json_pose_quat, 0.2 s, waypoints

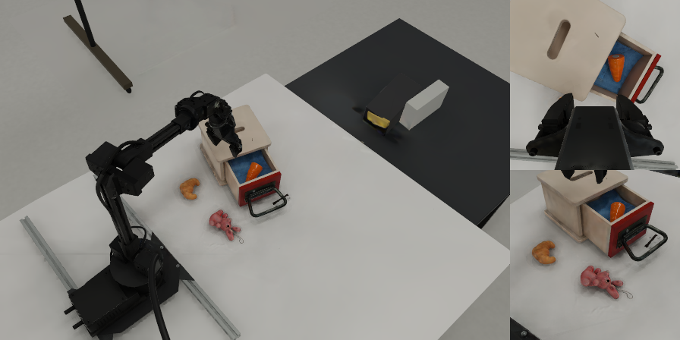R 317 92 171, 18 -2 -98, 20 -98 6, 56. Camera -75 -489 1005, 38 46 -80, 77 -64 0
{"arm": {"position": [0.317, 0.092, 0.171], "rotation": [0.019, 0.990, 0.103, 0.091], "gripper": 0.056}}

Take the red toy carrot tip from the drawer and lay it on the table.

{"arm": {"position": [0.320, 0.086, 0.170], "rotation": [0.014, 0.986, 0.137, 0.093]}}
